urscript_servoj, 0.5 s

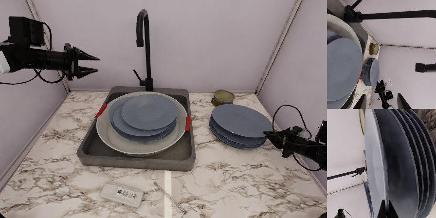R joints -22 87 22 31 -48 68, 344 -406 92, 80 47 -36, -35 -13 -93, 3. L joints -6 97 88 -21 45 -68, 455 238 314, 55 -76 -34, 18 -29 94, 38. Camera -79 1 563, 77 -1 -64, 0 -100 2
servoj([-0.3789, 1.5119, 0.3873, 0.5467, -0.8393, 1.1928]) # right
rq_move(247) # right
servoj([-0.1097, 1.6932, 1.5364, -0.3582, 0.7808, -1.1811]) # left
rq_move(153) # left

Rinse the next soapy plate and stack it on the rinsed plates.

servoj([-0.3897, 1.6404, 0.3320, 0.7756, -0.8548, 1.1727]) # right
rq_move(255) # right
servoj([-0.1091, 1.6849, 1.5352, -0.3471, 0.7920, -1.1822]) # left
rq_move(152) # left
